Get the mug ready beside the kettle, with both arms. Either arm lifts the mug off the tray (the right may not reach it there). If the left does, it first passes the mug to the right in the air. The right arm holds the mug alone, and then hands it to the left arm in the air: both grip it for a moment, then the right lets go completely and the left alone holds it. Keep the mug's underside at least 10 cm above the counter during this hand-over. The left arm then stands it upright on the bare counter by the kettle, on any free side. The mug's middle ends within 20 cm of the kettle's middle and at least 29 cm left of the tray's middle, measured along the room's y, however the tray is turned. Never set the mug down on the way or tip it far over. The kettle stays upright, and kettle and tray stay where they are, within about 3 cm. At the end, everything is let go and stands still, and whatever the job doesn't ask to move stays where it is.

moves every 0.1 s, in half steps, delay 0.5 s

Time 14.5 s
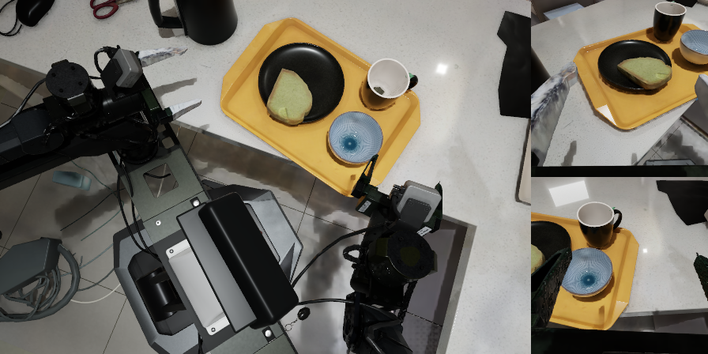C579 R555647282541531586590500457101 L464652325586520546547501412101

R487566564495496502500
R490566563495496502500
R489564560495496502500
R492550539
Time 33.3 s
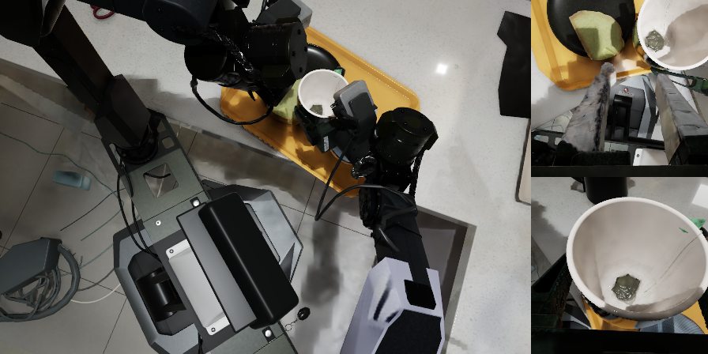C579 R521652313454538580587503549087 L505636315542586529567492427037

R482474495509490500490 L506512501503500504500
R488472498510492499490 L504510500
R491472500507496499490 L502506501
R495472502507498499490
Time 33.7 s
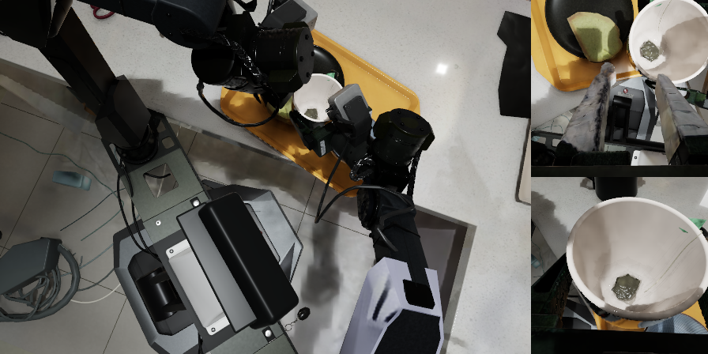C579 R519653312451538578585502553087 L506636315542586529567492427037

R496470503509498500490
R496470503510498499490
R498470503510498499490
R497470501509498500490
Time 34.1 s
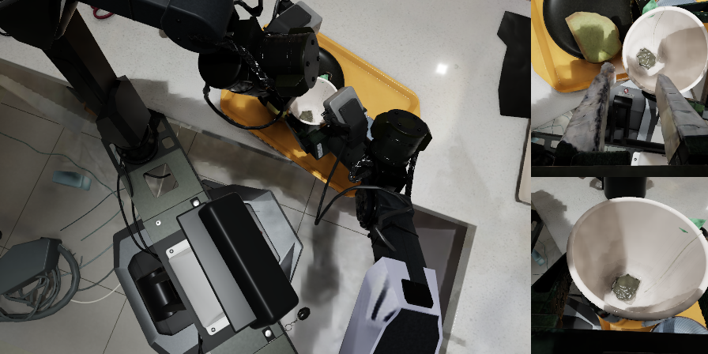C579 R517653311448538576583502556087 L507638314541586530567494426037

R496470503509498500490
R496470503510498499490
R498470503510498499490
R499470502508498498490
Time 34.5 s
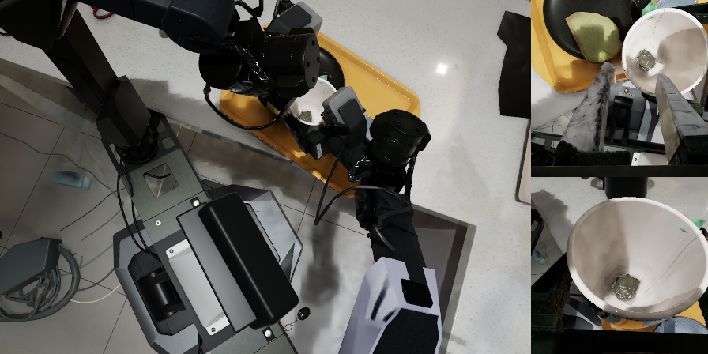C579 R517653311448538576583503556087 L507638314541586530567494426037

R497470501507498499490
R498468503509498500490
R498468503510498499490
R498468503510498499490
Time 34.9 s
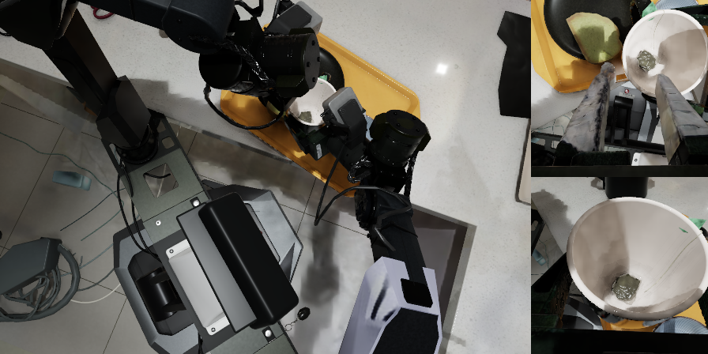C579 R517653311447538576583502556087 L507638315541586530567494426037

R498468503510498499490
R498468503510498499490
R498468503510498499490 L505510503498500499500
R498468503510498499490 L508518507496500500500
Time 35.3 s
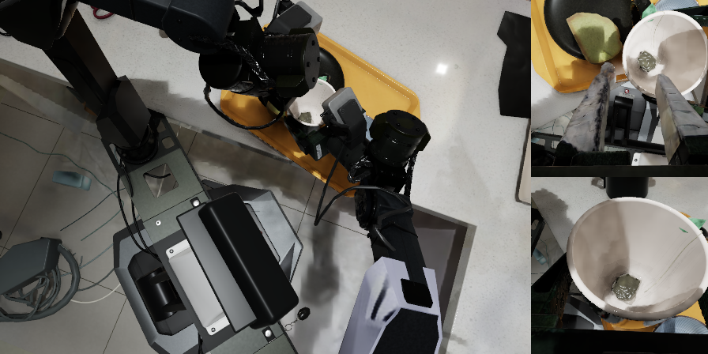C579 R517654311447538576583503556087 L507638315541586530567494426037

R498468503509498500490 L509530512
R499472502507500499490 L512536516496498500500
R499482502 L508528511
R499488502 L506524510
R497492501 L508524507497500501500
R500492500 L508526507
R500492500 L505522507
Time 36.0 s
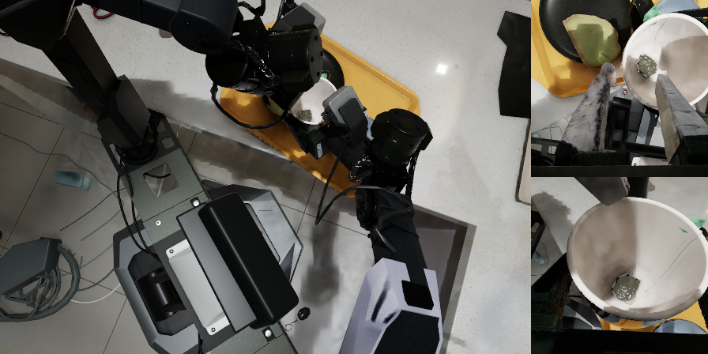C579 R517651311447536577582501557087 L510642316541586528567492427037

R500492500 L506518506
R500492500 L504516505
R500492500 L505516503
R500492500 L505516503
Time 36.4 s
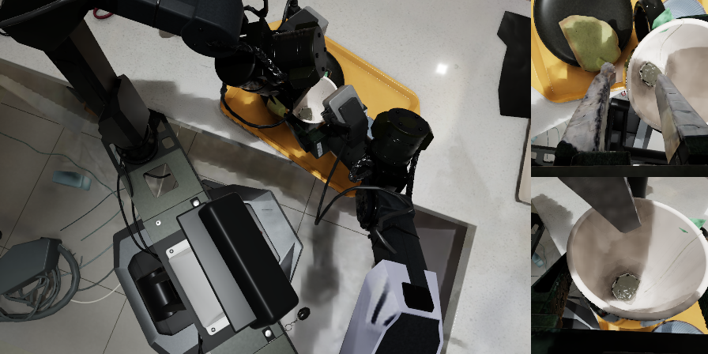C579 R517651311447536577583500556087 L511647318541587528568491427037

R500492500 L505512503497502501500
R500494500 L502508501497502501464
L499504502498500499464
L500502500498500499478
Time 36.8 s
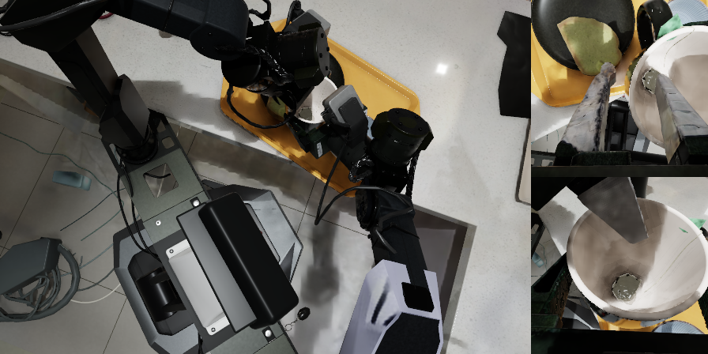C579 R517651311447536577583500556087 L512650319541587528568491427037

L497500501500500500491
L497500501500500500491
L497500501500500500492
hold
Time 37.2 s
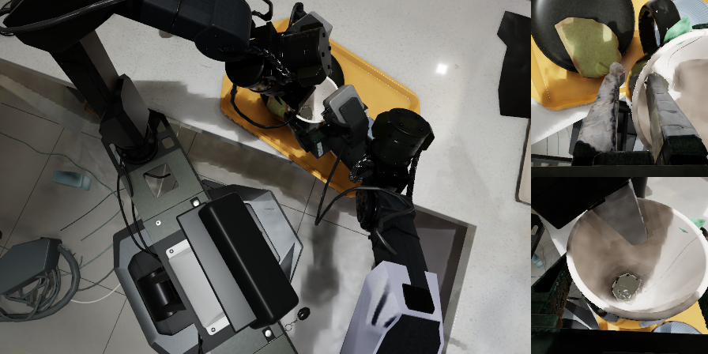C579 R517650311448536577583499556087 L513651319541587526567490427010

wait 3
R500498500502498501514
R500498500502500501514
R503502502499502497511
R500522500492502498500 L507490499
R500532500491502500500 L509490500
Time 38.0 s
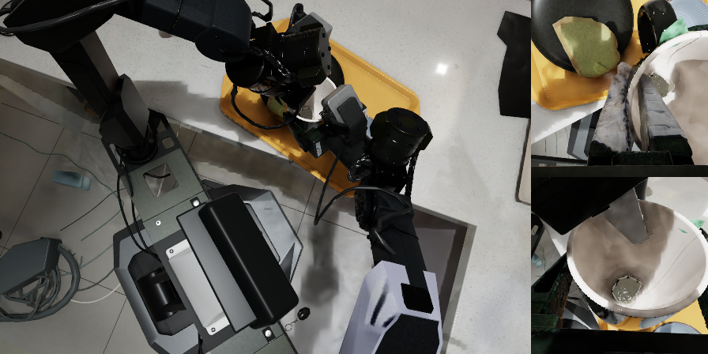C579 R517650311447536577583500556087 L513652319541587526568490427009

R500534500492502498500 L507490499
R500534500492504498500 L507492499
R510530487489504499500 L504492500
R515524477489502499500 L504492500
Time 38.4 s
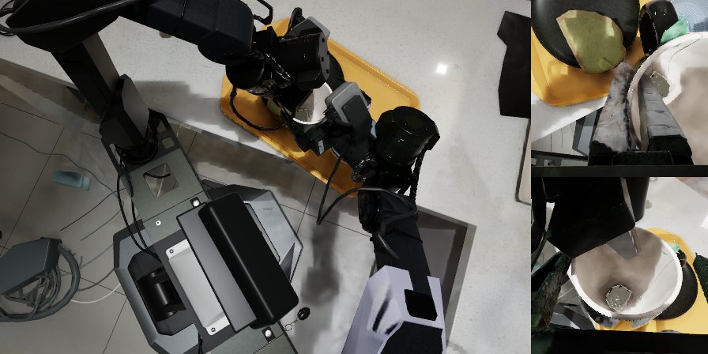C579 R516645312445531578581498558100 L512654319538589527568493427009

R527514465492502498500 L493492505499490497492
R533508457492504498500 L478492511499482497492
R535506453492504498500 L459492516501472498492
R534504455494504499500 L447492521501466498492
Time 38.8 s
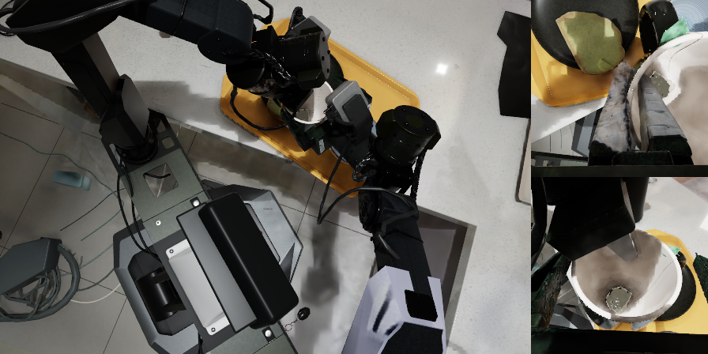C579 R517645311446531578582498558100 L512653319538588527568493427009

R529506464494504499500 L442494522503464499492
R526510469492504498500 L440496521501464498492
R515518481492504498500 L438496520501464498492
R507524492492504498500 L436496524503462499492
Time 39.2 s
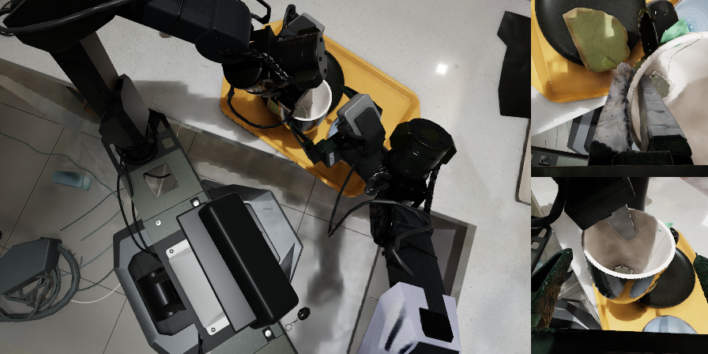C579 R521642304445532577581498558100 L508653322535588531576493436009

R501528498491502500500 L438496525502462501492
R501530498491502500500 L437498527502462501492
R501532498491502500500 L434498527503462499492
R502532501491502500500 L433500526503462499492
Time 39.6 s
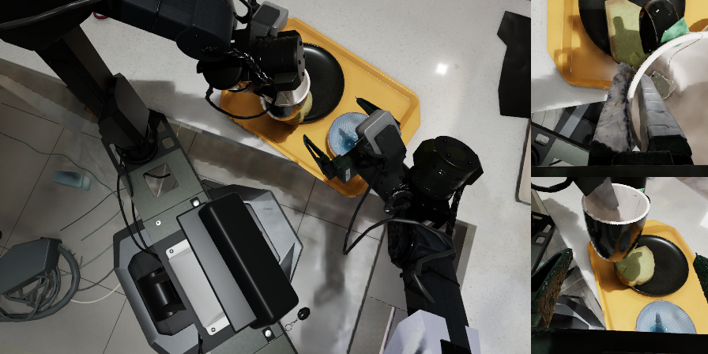C579 R526639298446531578582498558100 L496653326525588540591493458009

R502530501492502498500 L433500526502460501492
R503532499492504498500 L433502526502460501492
R503534499491504500500 L432504528502460501492
R503532499491502500500 L427504528502460501492
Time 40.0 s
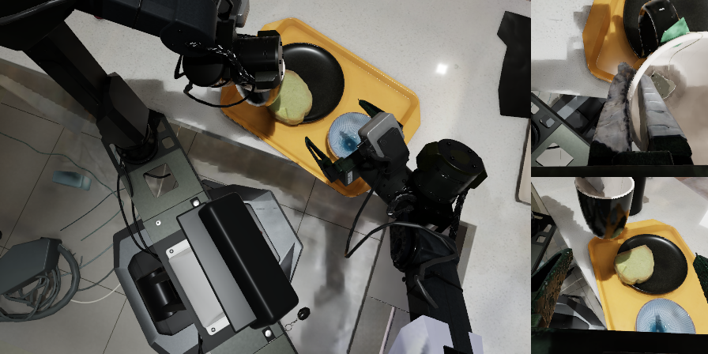C579 R526639298446531578582498558100 L483653331513588546598494484009

R502532501489502499500 L428506526502460501492
R502532501489504499500 L426506525502460501492
R502532501491502500500 L428510526502462501492
R500532500491502500500 L428512526503462499492
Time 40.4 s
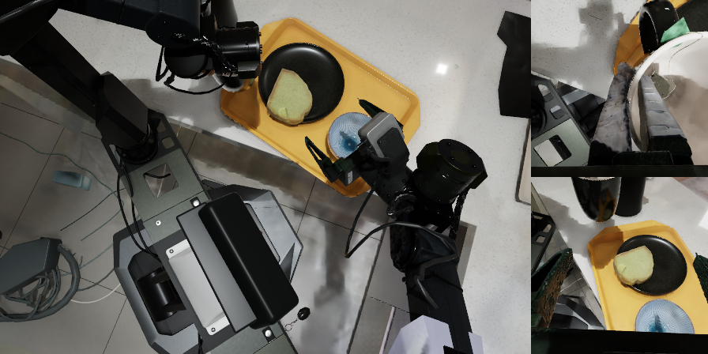C579 R526639298446531578581497558100 L470654336499588548599495511009

R500532500491502500500 L431520526503462499492
R502532501492502498500 L432526524503462499492
R502534501492502498500 L441538520503466499492
R502532501491504500500 L447548516502470501492
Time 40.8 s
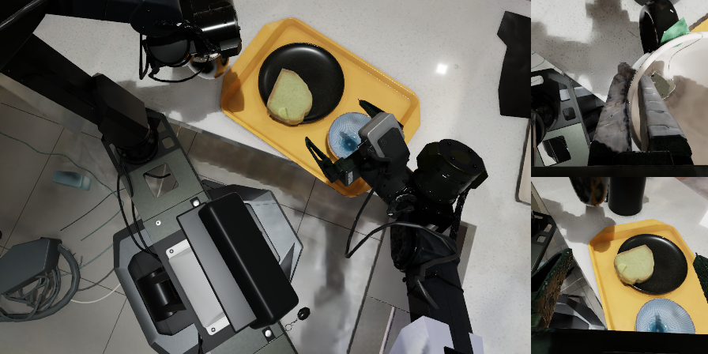C579 R526639298446531578582498558100 L457656341485587547593496536009

R501532498491504500500 L466560508500482500492
R500532500491502500500 L482568504500490500492
R500534500489502499500 L492570498
R502532501489502499500 L495564497
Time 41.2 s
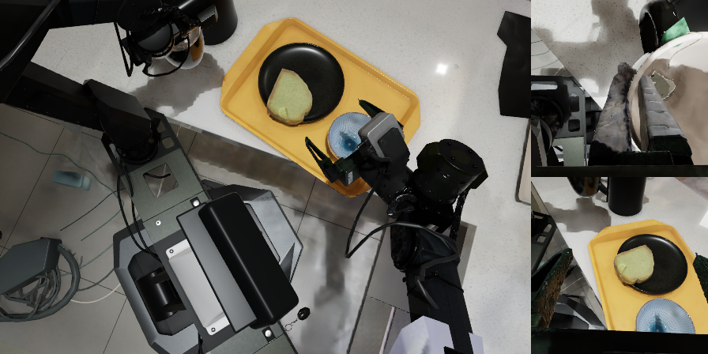C579 R526639298446531578581498558100 L445661346475587543583495556009

R500532500491502500500 L495548497
R500532500492502498500 L497538498
R502532501492504498500 L500534500
R502532501491504500500 L499530497
